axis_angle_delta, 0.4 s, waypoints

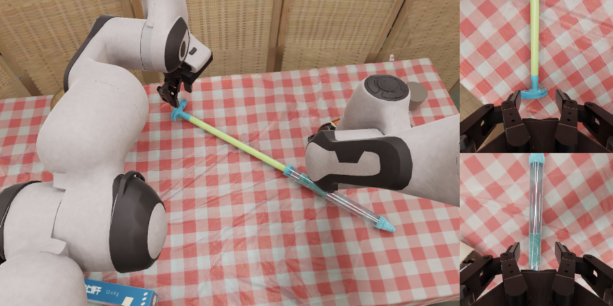R 478 -275 107, 0 1 -100, -77 64 1, 52. L 763 64 117, -1 -1 -100, -77 63 0, 52. Camera 131 19 891, 49 -7 -87, -13 -99 0

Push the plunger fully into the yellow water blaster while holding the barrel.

right position: 0.5 -0.1 -1.5; rotation: -0.79 -0.14 -0.59 0.7; gripper: 5.2
left position: 0.6 -0.1 -2.2; rotation: 0.59 -0.21 -0.78 1.4; gripper: 5.2
